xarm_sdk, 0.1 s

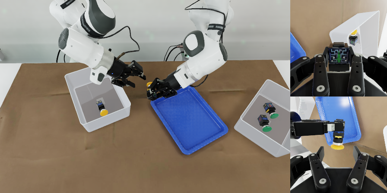R 507 -23 225, -5 70 -71, 6 -71 -70, 63. L 543 36 168, 5 -70 -71, 5 -71 70, 39. Camera 1035 -26 874, -57 3 -82, 3 100 2
right.set_servo_cartesian([506.7, -22.7, 224.8, -135.5, -0.5, 4.6])
right.set_gripper_position(612)
left.set_servo_cartesian([543.1, 36.3, 168.0, 135.3, 0.1, 4.1])
left.set_gripper_position(381)

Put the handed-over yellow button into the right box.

left.set_servo_cartesian([545.1, 34.3, 168.8, 135.2, 0.2, 4.0])
left.set_gripper_position(4)
